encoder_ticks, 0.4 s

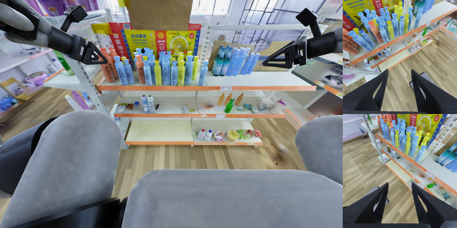R joints -6 66 49 -130 45 70 -69, 492 -300 339, 57 58 -58, 72 -70 1, 54. L joints -11 68 47 -130 47 83 -59, 491 325 341, 63 -41 -66, -56 -83 -1, 54. Torso joints 704. Base. Camera 66 60 494, 69 0 -72, 1 -100 0
1974,2798,2607,564,2564,2849,1266,54,1922,2826,2582,564,2584,2992,1374,54,704,0,0,2048

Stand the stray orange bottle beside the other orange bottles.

1974,2798,2607,564,2564,2849,1266,56,1922,2826,2582,564,2584,2992,1375,56,704,19,7,2048
